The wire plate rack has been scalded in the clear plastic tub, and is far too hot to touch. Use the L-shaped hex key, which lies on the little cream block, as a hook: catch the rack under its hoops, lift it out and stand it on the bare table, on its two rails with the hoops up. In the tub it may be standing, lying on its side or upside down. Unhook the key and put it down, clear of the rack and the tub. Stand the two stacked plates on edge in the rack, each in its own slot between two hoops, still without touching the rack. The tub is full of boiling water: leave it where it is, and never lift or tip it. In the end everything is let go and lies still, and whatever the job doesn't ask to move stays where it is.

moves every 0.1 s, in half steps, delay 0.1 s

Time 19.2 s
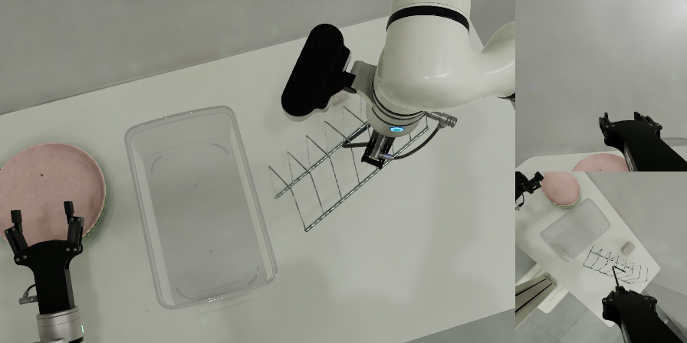C568 R537678329510598516541482589005e580609311 L421704314481471594598498519068e439679219

R517576506500512500495
R512578502500508500495
R508574501
R507564498499502497495
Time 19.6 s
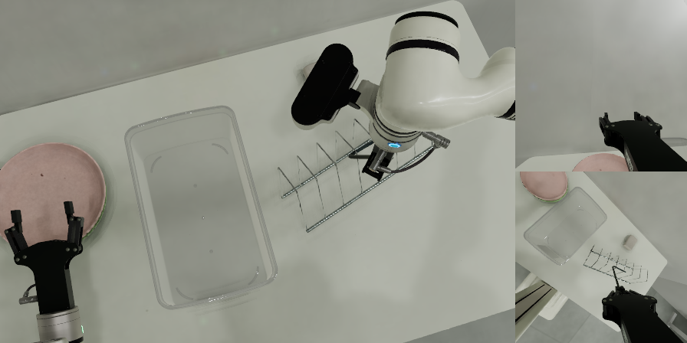C568 R541693330511598515548482586005e583616311 L421704314481471594598498519068e439679219

R506554496
R509542492
R510534489
R514528484
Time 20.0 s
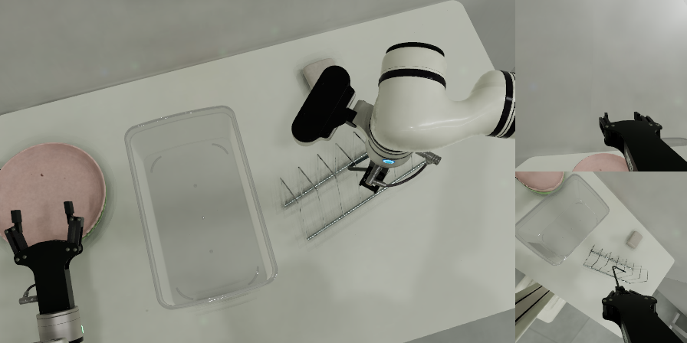C568 R542703329511598514549482585005e584622311 L421704314481471594598498519068e439679219

R517522482
R519520481
R522518480500502500495e521520494
R518516485e516520495
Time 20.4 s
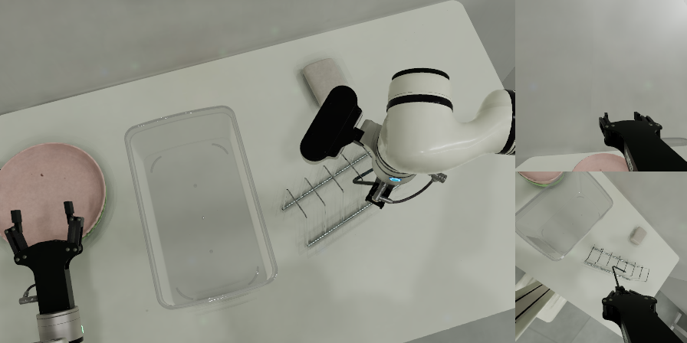C568 R545707325511598514549482585005e587625310 L421704314481471594598498519068e439679219

R514518490
R505516497501502498495
R499514502501504498495
R493510508500504500495
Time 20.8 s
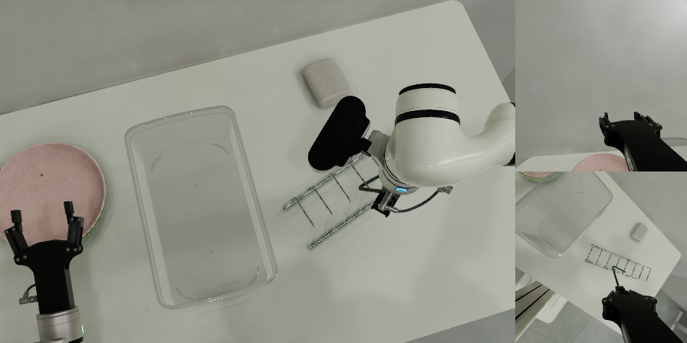C568 R547710324512598514551482584005e589627310 L421704314481471594598498519068e439679219

R490508511
R490506509500502500495
R494506504
R497504501
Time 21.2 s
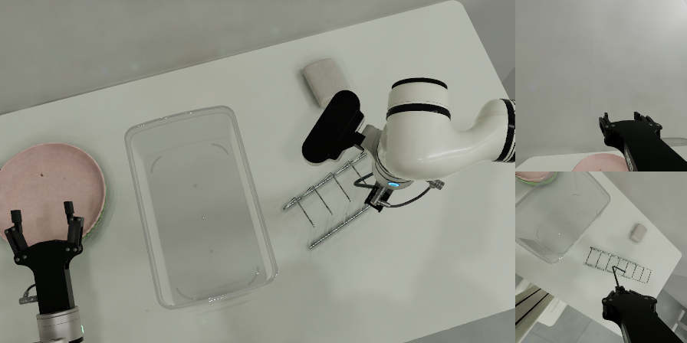C568 R545711326511598514553482583005e588628310 L421704314481471594598498519068e439679219

hold
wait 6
R497500501499508502495
R494498504497518503495
R484498505494532506495
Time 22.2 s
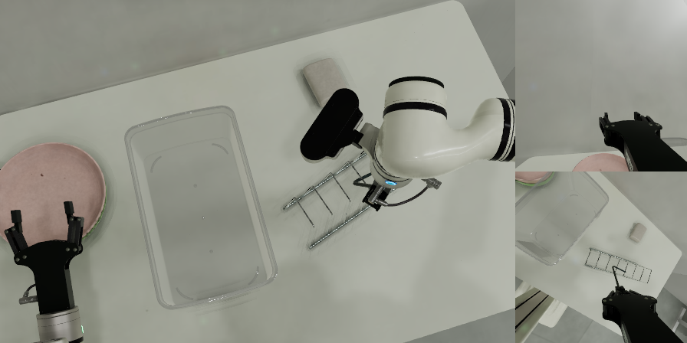C568 R544711327511598513556483581005e587629310 L421704314481471594598498519068e439679219

R477496505492544510495
R473496506490550511495
R472496507487552513495
R470496509489554513495
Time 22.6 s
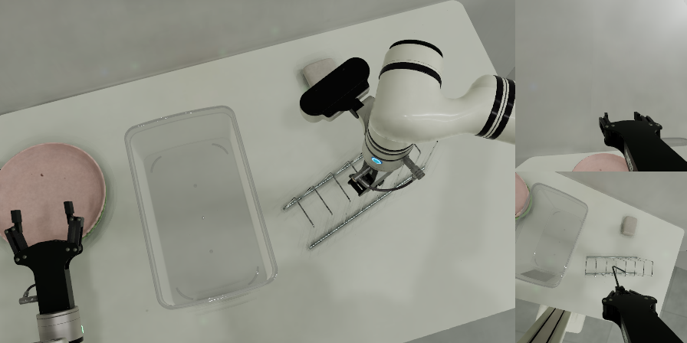C568 R540711329508600504581491559005e584630311 L421704314481471594598498519068e439679219

R471496511489554513495
R470494513489552513495
R470494513489552513495
R468492513492540512495e489514501
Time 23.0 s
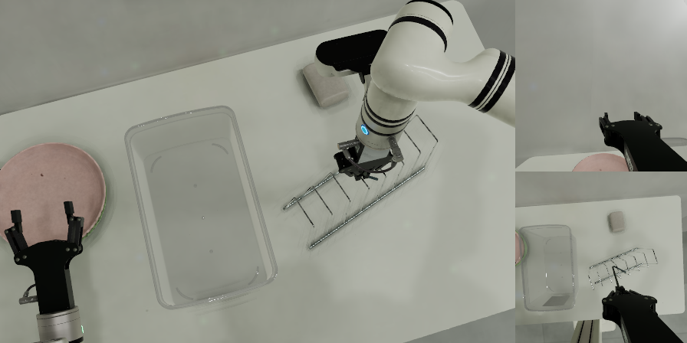C568 R535710332499600496597502522005e582631311 L421704314481471594598498519068e439679219

R468490513494530513495e492512499
R467488510499514510495
R466482512504500512495
R463476509507494511495
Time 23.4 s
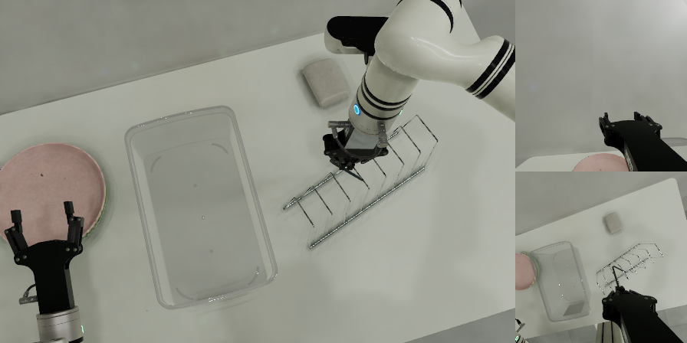C568 R529707334490599494599510505005e581632311 L421704314481471594598498519068e439679219

R470472509506492508495
R482466504506494502495 L500504500497498495461
R494460498508496496495 L500506500498494489461
R523468480515502486495 L495514496495488477472
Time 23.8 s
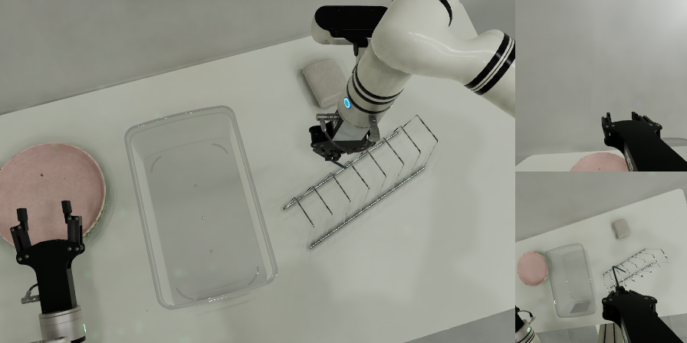C568 R524702336487599498599513510005e580630312 L422705315480472594598496520047e438679218

R545478467520508479495 L495520496491482470491
R573498453526510473495 L496526494489478458500
R587510447533514471495 L494530494488474449500
R593520445534514469495e496516499 L496534494487472445500
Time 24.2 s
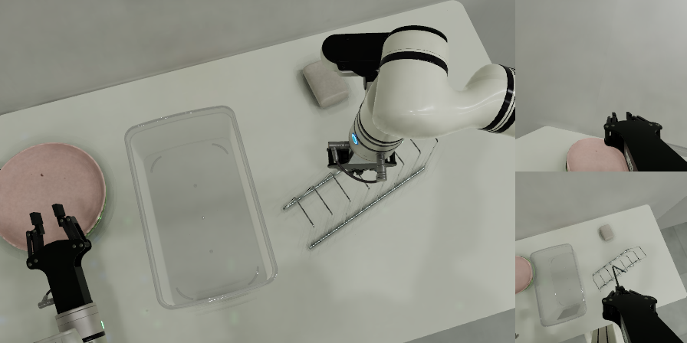C568 R534699327504599515600496503005e581627312 L421709314462485591591475534029e436679212

R589520450536516470495e470518502 L497536495487470445500e513506492
R582530450533514471495 L500536494488470443500e516506501
R575536458530510472495 L502534494488470443500
R564556473527510475495 L504534495488470443500
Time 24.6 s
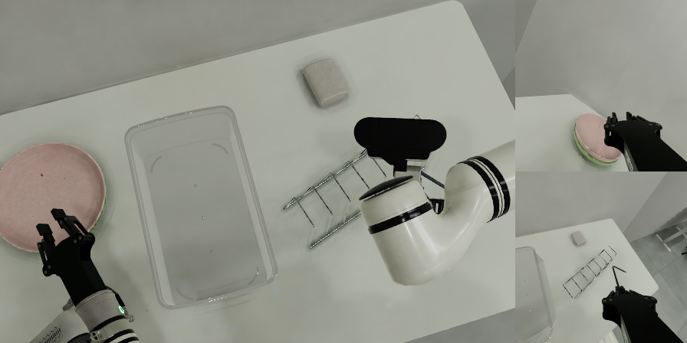C568 R554704317529589537596475485005e576632312 L420716313443513581566448555029e439680210

R551574486525510477495e439554488 L506538496488470443500
R546590496522512478495e444550483 L506536496488470443500e509500535
R537596508521510482495 L506532496489470444500e497494547
R539600509521510482495 L507530498489472446500
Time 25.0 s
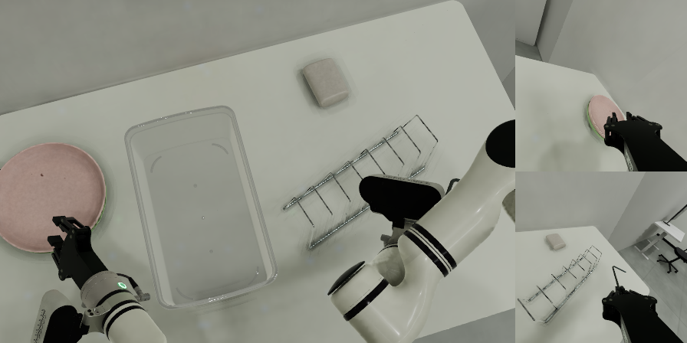C568 R567720317547573549588463470005e565644308 L421723311438545565527435571029e443681214

R544602506519512481495 L507532498487472445500
R539596505516510484495e468570451 L509530499488472443500e483482556
R533588503515508486495 L509530499488470443500e469474559
R517568499509506492495 L504526499488472449500
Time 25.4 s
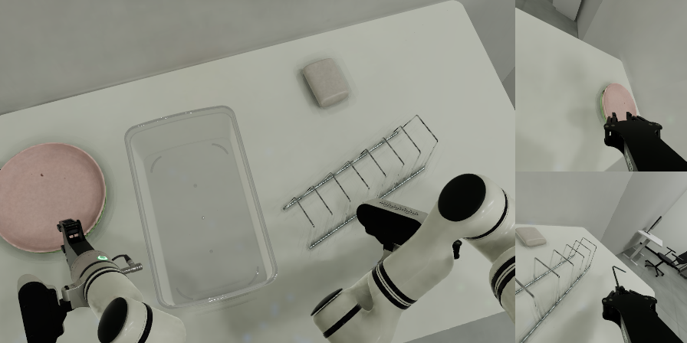C568 R576739320560558555580458457005e559658300 L422731310451573547485440579029e442679224

R506554494 L505528497488472449500
R502534494 L505524497489478456500e465470535
R501520496 L503518499491482463500e459468528
R501508498501500498525 L497510501495488477500
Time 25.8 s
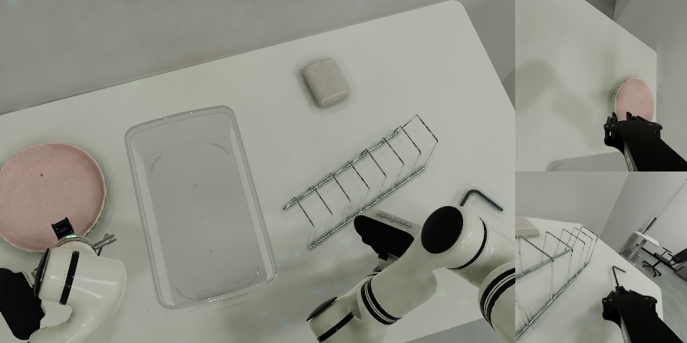C568 R578748320562556555578457455005e556665294 L423736310472590532453458578029e437674233

R501502498501500498525 L499506502497490484500
R499502496500500500519 L504504501499496491500
hold
Le491494501
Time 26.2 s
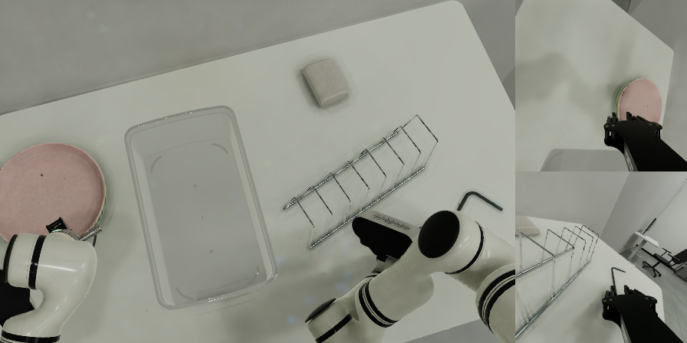C568 R577749320563555555578457455028e556666293 L423738310479593529445464576029e434672235

Le491494501
hold
hold
hold
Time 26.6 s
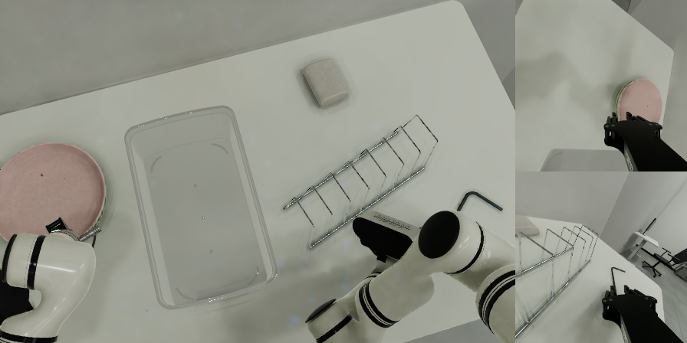C568 R578749320563555555578457455028e556666294 L423738310479593529445464576029e434671235

R502494501 L499506504
R503486503 L496512507
R508472509500498500500 L492526512
R509464511499496502500 L492536516
R514460515498488506500 L493536515499500502492
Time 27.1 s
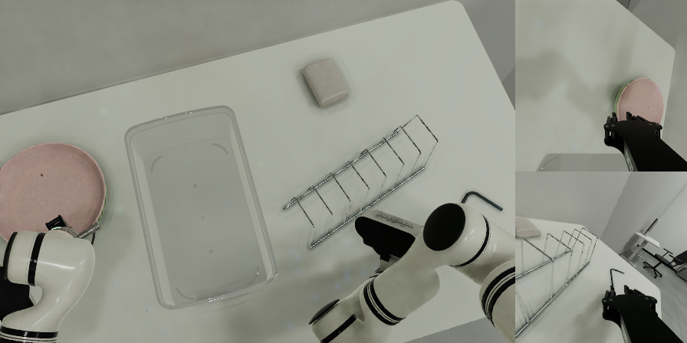C568 R578746320561556556579457457028e558663296 L422741312479593529445464576029e434671236

R515458518497482508500 L494532513499500502492e492490512
R519464519497472509500 L497522508500500500494e487488508
R517470518496462513500 L494512504
R519474513495458515500 L495506503500500500479
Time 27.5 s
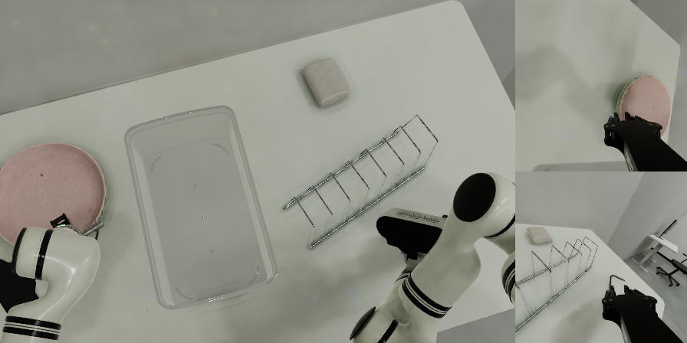C568 R580740322550560562587461469028e564657302 L421747314479593529446464576022e433670237

R519476513494458517500 L498502499500500500480
R518480510492458516500 L500500500500500500490
R518478510492458516500
R510486508497478509500
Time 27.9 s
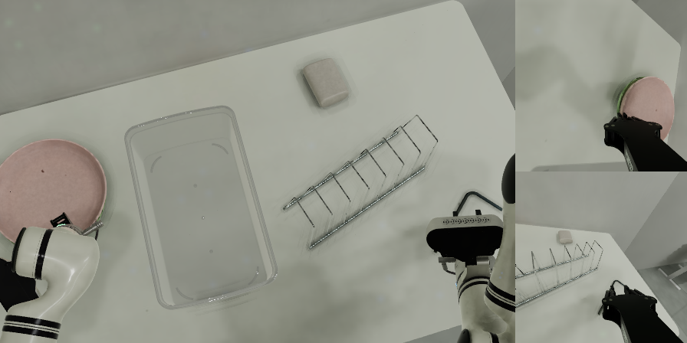C568 R583735324517569571596472505028e576648307 L421747314479593530446464576005e433669237

R504492506 Le491492503
R495500503e511498499 Le491494503
Re511498499
hold
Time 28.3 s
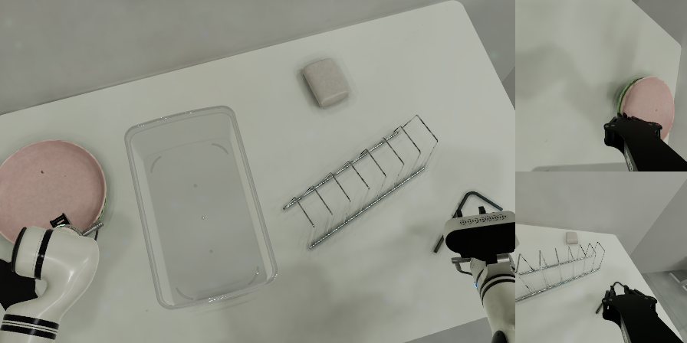C568 R584734324511570571596474511028e580645308 L421747314479593529446464576005e432669238

hold
hold
R507490504497480508500 L501492498
R511482506493462515500 L501484498
R519476506493458515500 L501462498499498497497
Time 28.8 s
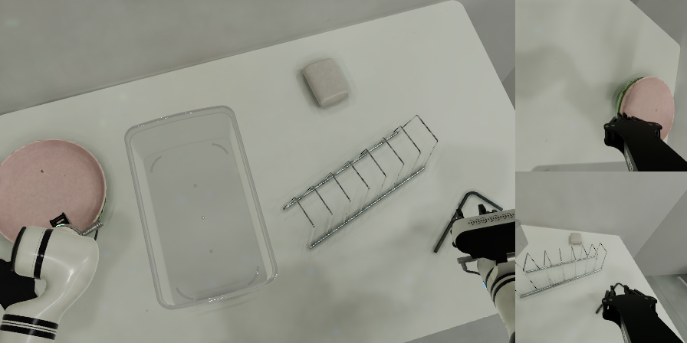C568 R585733324501571570595478520028e583643308 L421746314479593530446464576005e431668238

R513476511494456517500 L502444494497496495497
R514478509494456517500 L503414497500494494497
R515478507493456515500 L506400494499494491497
R512482502494462513500 L520392496498492487497
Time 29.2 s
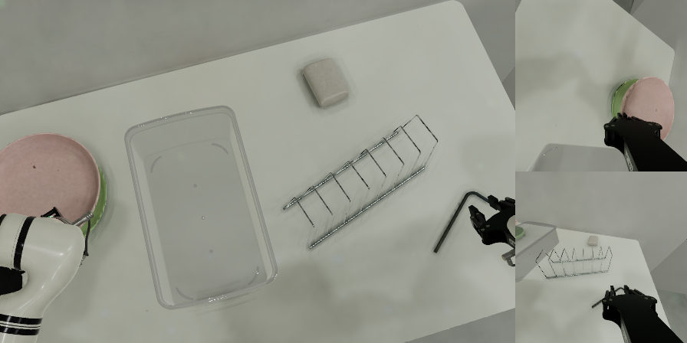C568 R587729326471573562586492550028e592633308 L422733313482594528442467575005e429665240

R512484502496468511500 L534392499498490480497
R506490500497478508500 L561402506496488473497
R506492500499484504500 L578412512493484470497
R501496498499492504500 L602426522493480464497
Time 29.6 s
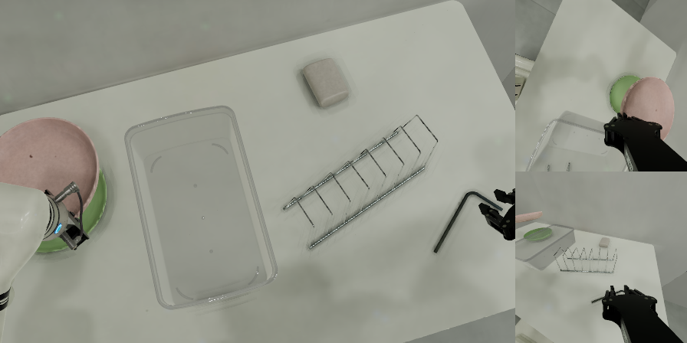C568 R589726327455572552575499567028e597630307 L431713313495597524431479569005e427656248

L616434526493478459497
L624438527493480458497
L623438529494480456497
L619440530494478456497
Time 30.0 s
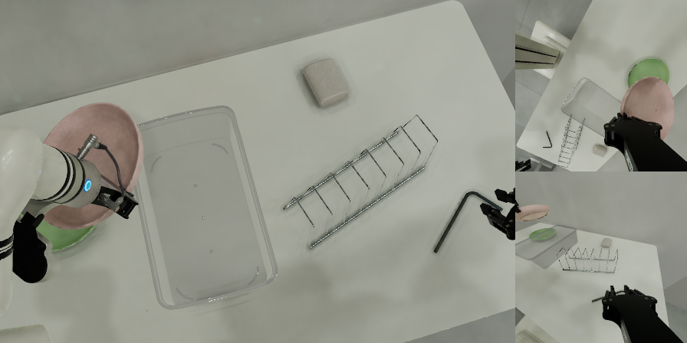C568 R590726327453572551573500568028e597630306 L454699318520596520418505557005e434648258

L615442528491478457497
L615444528492478455497
L613446528493476453497
L607454526493476451497
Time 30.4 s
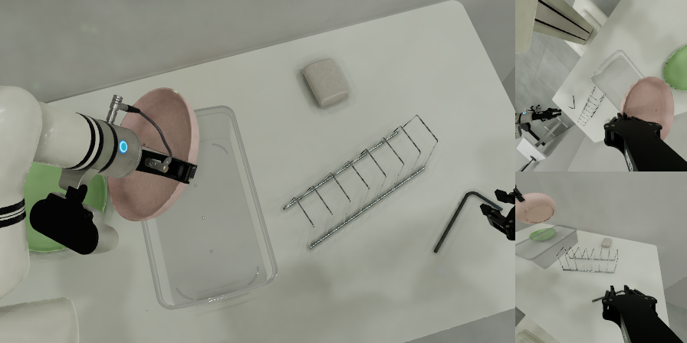C568 R590726327453572551573500568028e598630306 L478687324546586521415535540005e441644263

L606458525492474449497
L602462524492474449497
L600466523492474449497
L597472520490472448497e529562470
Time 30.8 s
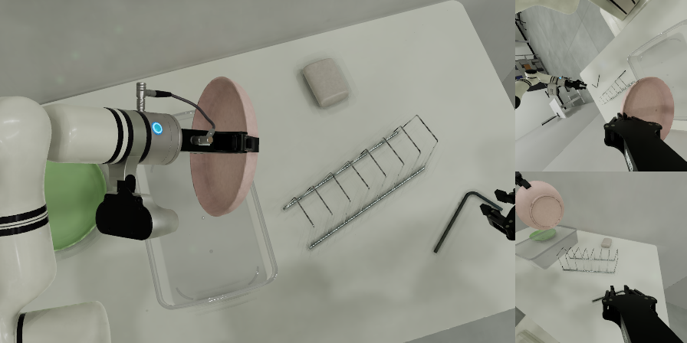C568 R590726327453572551573500568028e598630306 L499679330569567528428566521005e447650262

L593476519491472446497e532568460
L585486516492474449497
L582494513491474451497
L575504510492476455497
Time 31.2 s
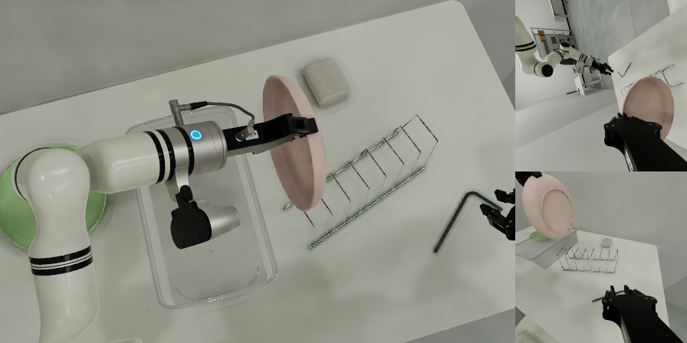C568 R590726327453572551573500568028e598630306 L517674335582540540454589504005e454663254

L567512508493478458497
L550516508493480466497
L539518505493484470497
L527512503496490480497
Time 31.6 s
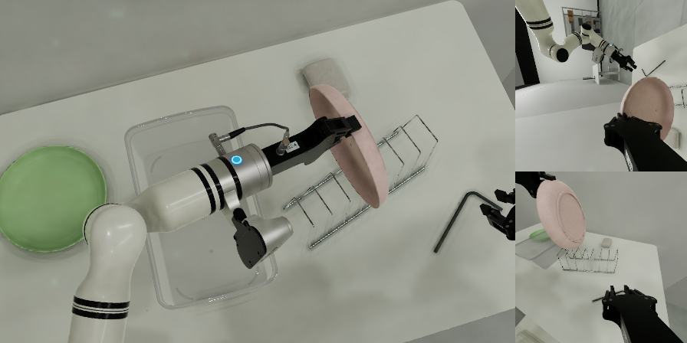C568 R590726327453572551573500568028e598630306 L530676336584520551480598495005e453672244

L516512501496494488497
L508502503498496493497
hold
hold
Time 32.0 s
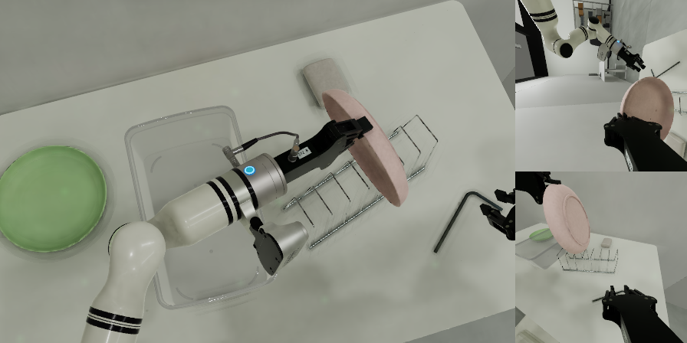C568 R590726327453572551573500568028e598630306 L533678337583514555488599492005e452674241

hold
hold
L501506498
L501512496503500499497
L501528496501500496497
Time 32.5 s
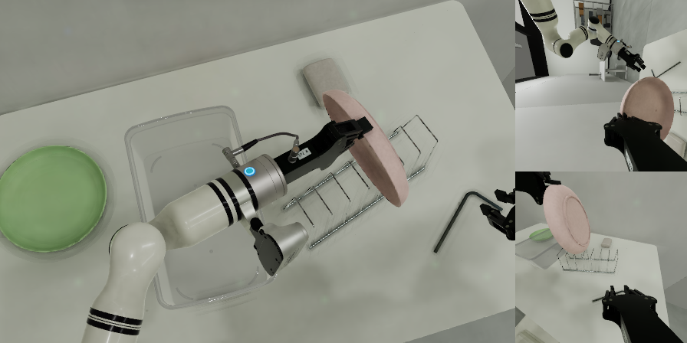C568 R590726327453572551573500568028e598630306 L533679337583514555488599493005e452674241

L503540499
L502550501
L504552501
L507552504494498504497
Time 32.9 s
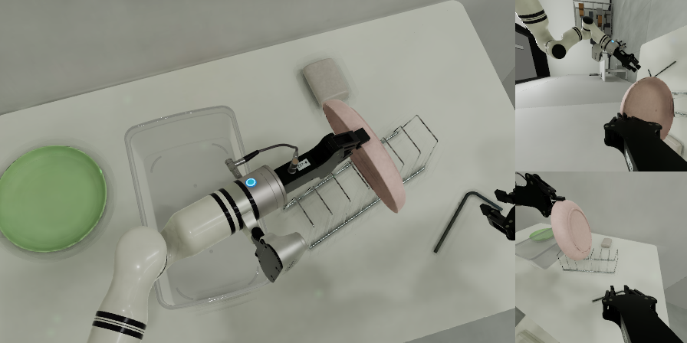C568 R590726327453572551573500568028e598630306 L534687337583512555489599494005e452675240

L513548506493500508497
L520542511494500513497
L523540514491500514497
L527534515493502515497e495470540
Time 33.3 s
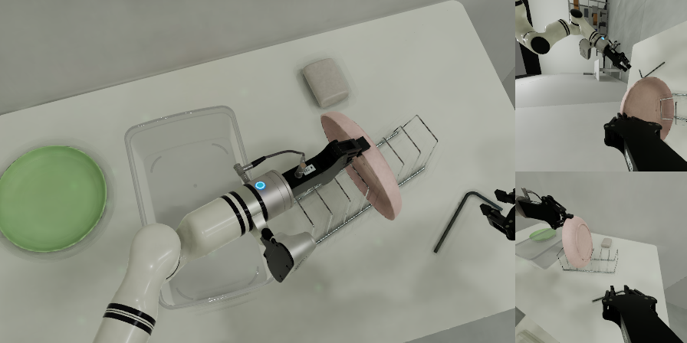C568 R590726327453572551573500568028e598630306 L536697338581520555483598488005e453673243

L527536515490502516497e496466543
L520528515491500514497
L518522515493500515497
L518520510496500513497
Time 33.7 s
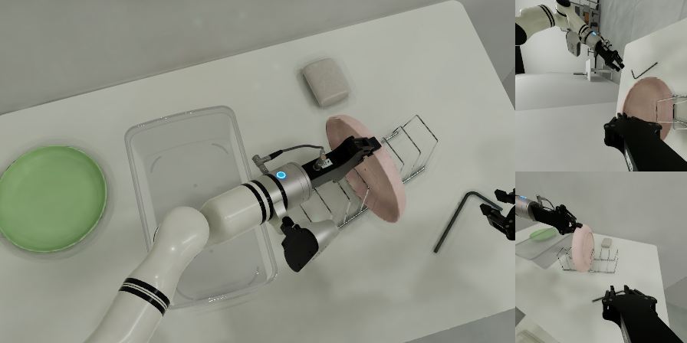C568 R590726327453572551573500568028e598630306 L541704341579532552474595481005e453667250

L516514510499502510497
L510510508497500508497e503476522
L509504503e497478520
L503500503
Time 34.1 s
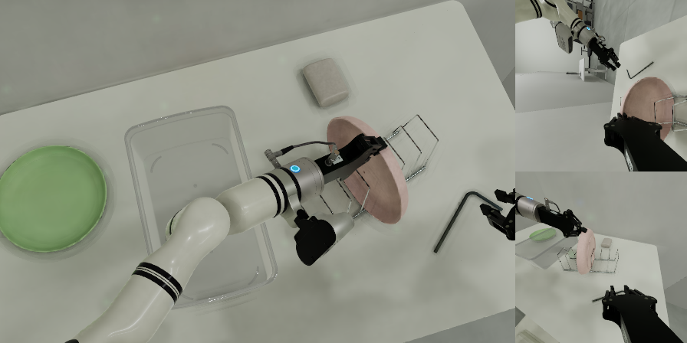C568 R590726327453572551573500568028e598630306 L544707343577538551468592479005e455663255

hold
hold
hold
L499498502499500502525
L500498500500500500525
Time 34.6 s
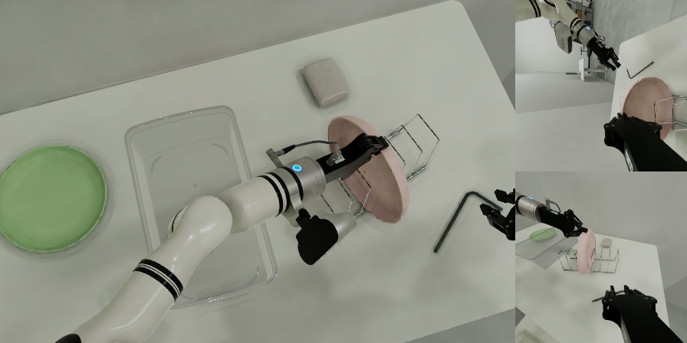C568 R590726327453572551573500568028e598630306 L544708343576539551468592478007e455662256

L500500500500502500519
hold
hold
hold
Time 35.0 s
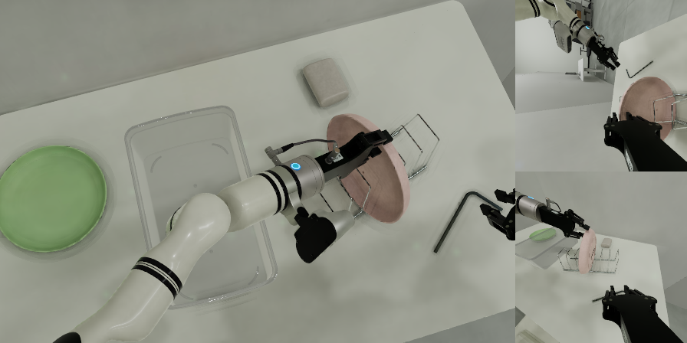C568 R590726327453572551573500568028e598630306 L544708343577539551467592478028e455661256

hold
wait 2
L493496496
L486492491
L460492487502504507500
